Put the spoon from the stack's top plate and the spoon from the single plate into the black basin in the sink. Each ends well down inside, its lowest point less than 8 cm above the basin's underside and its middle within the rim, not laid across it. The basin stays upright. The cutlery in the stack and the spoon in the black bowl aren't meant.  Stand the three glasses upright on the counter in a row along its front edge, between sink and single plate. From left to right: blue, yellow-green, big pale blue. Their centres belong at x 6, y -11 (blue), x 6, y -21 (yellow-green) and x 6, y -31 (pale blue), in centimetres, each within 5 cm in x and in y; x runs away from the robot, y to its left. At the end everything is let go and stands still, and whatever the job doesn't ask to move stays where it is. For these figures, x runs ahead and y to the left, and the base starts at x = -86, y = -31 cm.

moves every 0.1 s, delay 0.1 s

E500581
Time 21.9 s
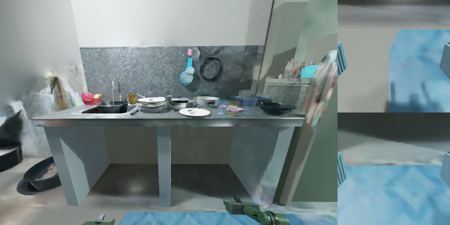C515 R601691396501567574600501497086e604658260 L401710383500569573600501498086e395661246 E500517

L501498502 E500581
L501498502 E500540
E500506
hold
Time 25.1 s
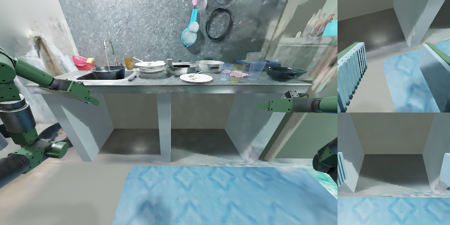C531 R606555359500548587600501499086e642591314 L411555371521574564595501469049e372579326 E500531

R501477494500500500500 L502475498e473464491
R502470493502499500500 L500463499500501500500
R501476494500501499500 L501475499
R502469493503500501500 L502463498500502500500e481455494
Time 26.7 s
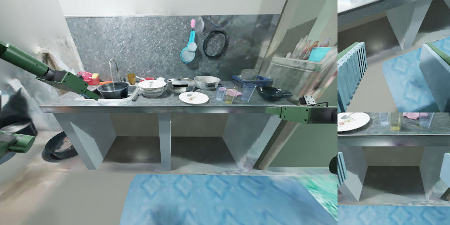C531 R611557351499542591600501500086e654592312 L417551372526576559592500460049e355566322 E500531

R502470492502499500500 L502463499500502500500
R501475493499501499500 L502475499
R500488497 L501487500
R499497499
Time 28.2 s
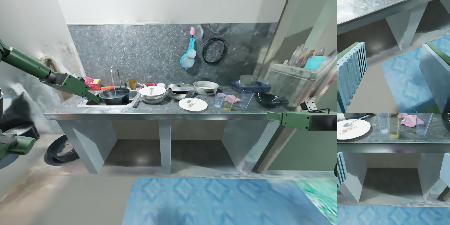C531 R608564346501542591600500499086e653597307 L415557370527577558591500458049e352571320 E500531

B519505498
B519505498
B519505498
B519505497
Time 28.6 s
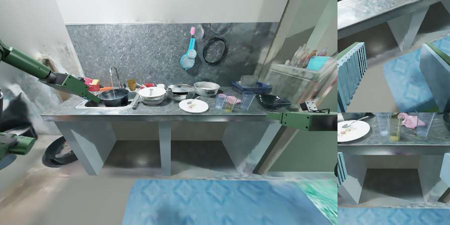C532 R606564343501542591600500499086e651597304 L413557367527577558591500458049e350571317 E500531

B519505497
B519506497
B519506498
B519506498
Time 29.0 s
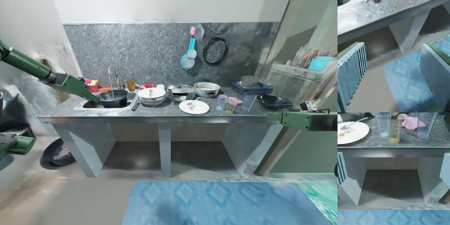C530 R610562346501542591600500498086e654594307 L416555371528577558590500457049e354569322 E500531

B518505498
B518505498
B518505498
B519505497
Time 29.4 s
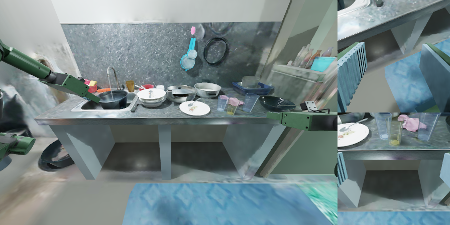C531 R608562347501542591600500499086e652595307 L414555371528577558590500457049e352569321 E500531

B519505497
B519505497
B519505498
B519505498
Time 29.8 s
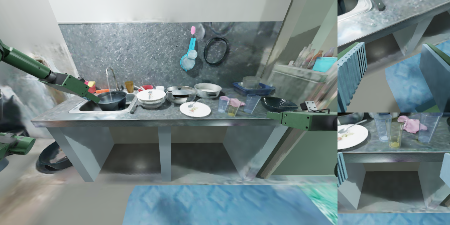C531 R607560350501542591600500499086e652593310 L414553373527577558591500457049e351567324 E500531

B519505498
B519505498
B519506498
B519506497
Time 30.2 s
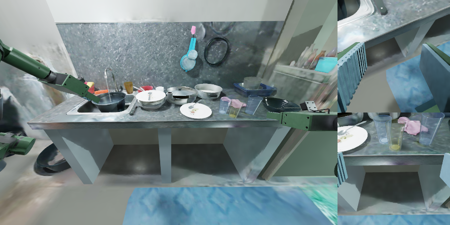C531 R610561349501542591600500499086e655594310 L417555372527577558591500458049e354569323 E500531

B519506497
B519505498
B519505498
B519505498
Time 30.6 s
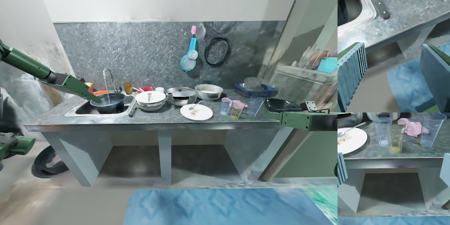C531 R609560353500542591600500500086e654593314 L415553375527577558591500458049e353568325 E500531

B519505498
B518505497
B518505497
B518505497
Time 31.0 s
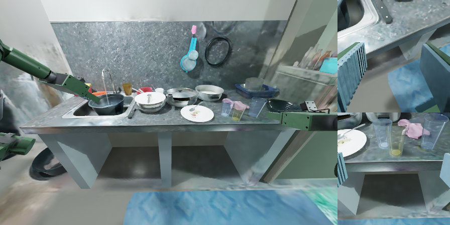C531 R609560342502542591600500498086e653593302 L416553367528577558590500457049e353568318 E500531

B519505498
B519505498
B519506498
B519506498
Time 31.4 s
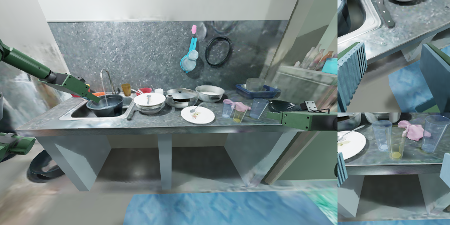C531 R610558344501542591600500499086e655591305 L417551367527577558591500458049e354565318 E500531

B519506497
B519505498
B519505498
B519505498
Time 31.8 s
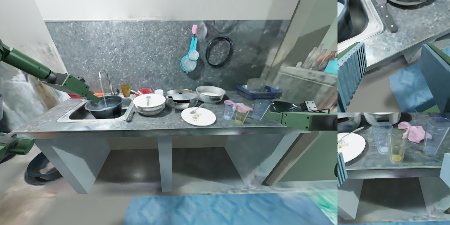C531 R606560344501542591600500499086e651593304 L413553368528577558590500457049e350567319 E500531

B519505497
B519505497
B519505497
B519505498
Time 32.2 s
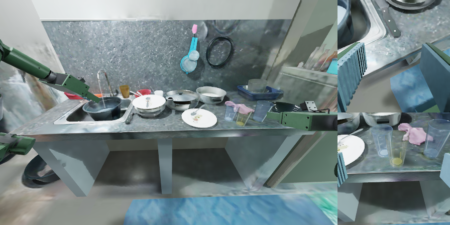C531 R608561347500542591600500499086e653594307 L415554369527577558591500458049e352568320 E500531

B519505498
B518506498
B518506498
B518506498
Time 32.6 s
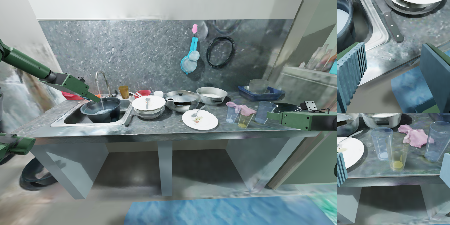C531 R608561347500542591600500500086e653594308 L415554370527577558591500458049e352569320 E500531

B519505497
B519505497
B519505498
B519505498
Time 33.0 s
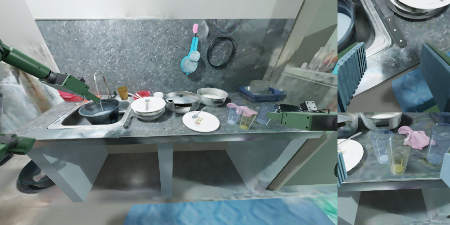C531 R609561348501542591600500499086e654594308 L416554372528577558590500457049e353568323 E500531

B519505498
B519505497
B519505497
B519505498
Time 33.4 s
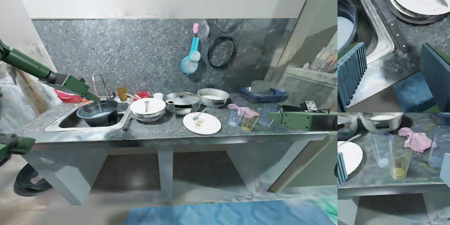C531 R609562350501542591600500499086e653595310 L415555373527577558591500458049e353570324 E500531

B519505498
B519506498
B519506497
B519506497
